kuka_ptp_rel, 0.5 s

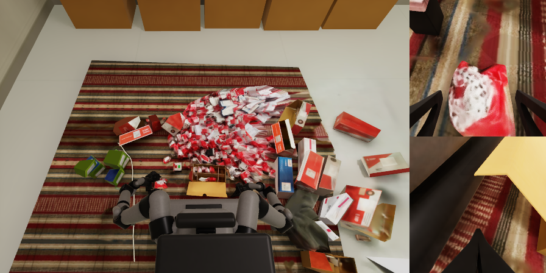R joints 8 50 -20 -77 5 -48 -83, 230 -177 62, -33 82 -48, 93 37 -1, 0. L joints 1 50 -18 -65 1 -34 -61, 329 287 24, 11 -71 -70, -99 -15 1, 89. Camera -92 9 1460, 47 -1 -88, -1 -100 1

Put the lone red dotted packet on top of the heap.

R: GRIP(0.1)
L: PTP_REL {A1 -0.44, A2 -0.79, A3 0.38, A4 1.08, A5 -0.45, A6 -0.49, A7 -1.22}
L: GRIP(0.0)
